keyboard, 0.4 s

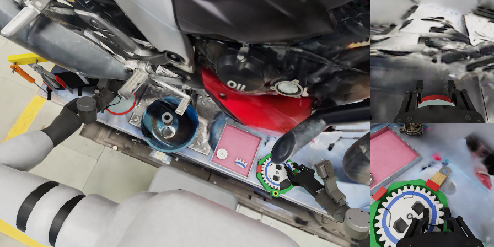R 401 860 102, -32 64 70, 91 -1 42, 26. L -254 870 469, 30 59 75, 93 1 -38, 42. Camera 904, 0 95 30, 100 0 0

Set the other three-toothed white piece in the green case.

R> f6 x26
